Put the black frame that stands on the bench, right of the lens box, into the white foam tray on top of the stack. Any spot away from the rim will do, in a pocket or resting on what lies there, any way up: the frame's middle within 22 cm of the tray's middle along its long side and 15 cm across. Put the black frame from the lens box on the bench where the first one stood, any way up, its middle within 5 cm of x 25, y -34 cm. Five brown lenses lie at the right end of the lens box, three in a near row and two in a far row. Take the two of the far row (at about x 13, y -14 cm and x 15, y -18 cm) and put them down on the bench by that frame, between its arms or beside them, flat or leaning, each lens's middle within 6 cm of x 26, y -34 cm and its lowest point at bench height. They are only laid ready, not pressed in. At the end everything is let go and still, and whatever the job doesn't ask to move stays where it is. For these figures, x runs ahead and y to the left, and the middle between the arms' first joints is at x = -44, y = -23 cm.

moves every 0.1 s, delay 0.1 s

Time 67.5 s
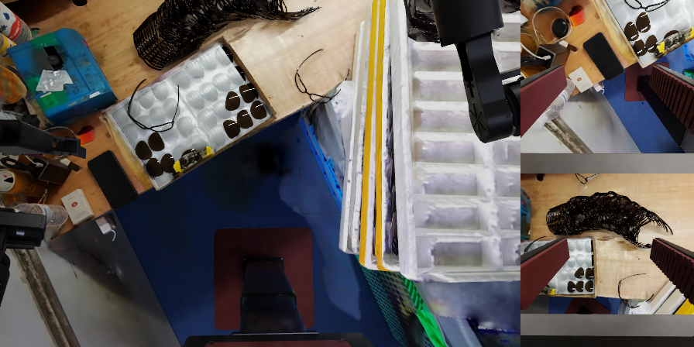C584 R514681378468590531585513551087e580619282 L392711283503600500600497499087e365684245

hold
hold
R500504501499501500500e499499499
R499517503499504500500e495500498
R498535504498509499500e494505497
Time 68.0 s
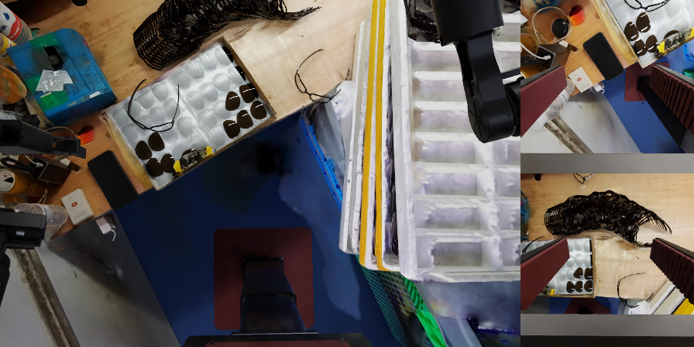C584 R514683379469590531586513549087e579619281 L392711283503600500600497499087e365684245

R500553504498512498500e488506495
R501566502498515497500e487509494
R507575499499516496500e482509491
R511581493500516495500e479510490
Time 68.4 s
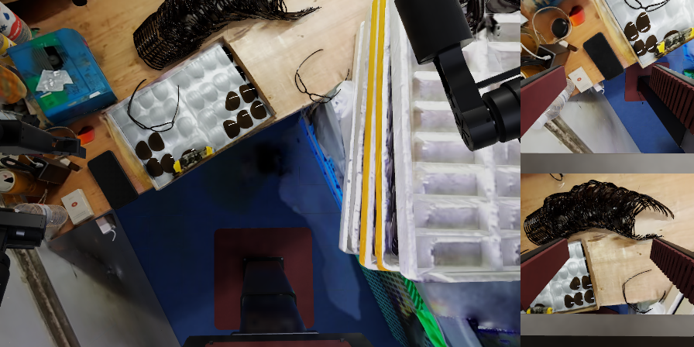C584 R514705381477591535595512530087e575621279 L392711283503600500600497499087e365684245

R514582488501515495500e478510488
R519581481502513494500e479511488
R521575478503512495500e479510487
R522567473504510495500e481509487
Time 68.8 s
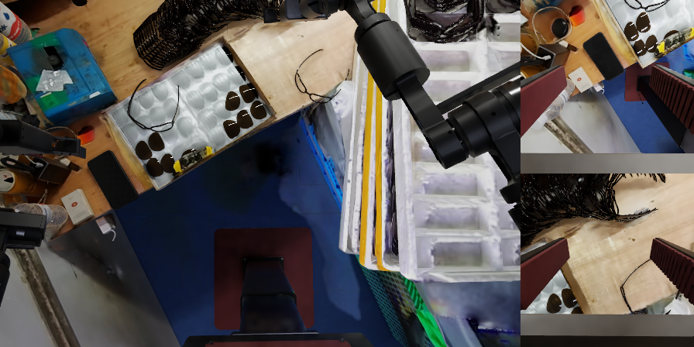C584 R522738376492591541600505507087e566625274 L392711283503600500600497499087e365684245

R521558472504507496500e482507487
R520548473503504497500e485507488
R518538475503504498500e487506490
R513526481502503499500e490504492
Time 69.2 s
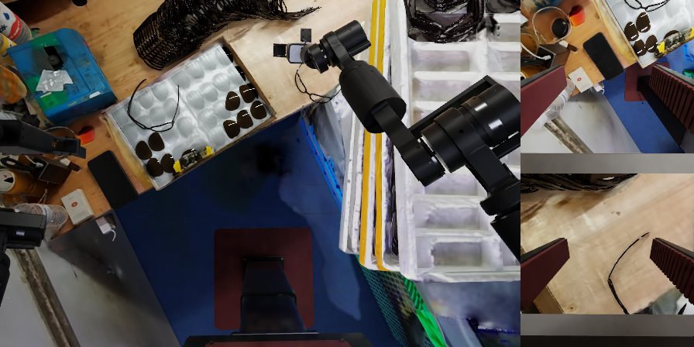C584 R531761366501588547600501496087e559628269 L392711283503600500600497499087e365684245

R507515488e495502495
R503506495e498501498
R501501498
hold
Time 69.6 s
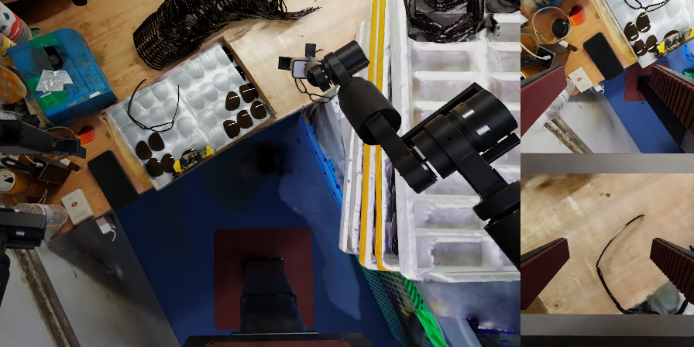C584 R534767362503588547600500494087e557630267 L392711283503600500600497499087e365684245

hold
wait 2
R499504501501500499494
R497508501501500499494
R496510500500499499488
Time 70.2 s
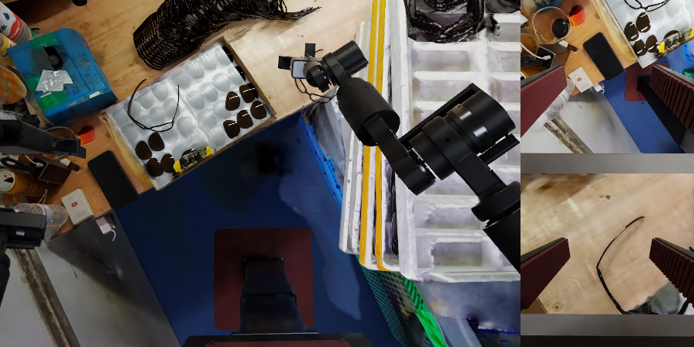C584 R533767363503587548600500494084e557631267 L392711283503600500600497499087e365684245

R497511500500499500488
R497512501501500500488
R498512500500500500488
R498508499500499500488
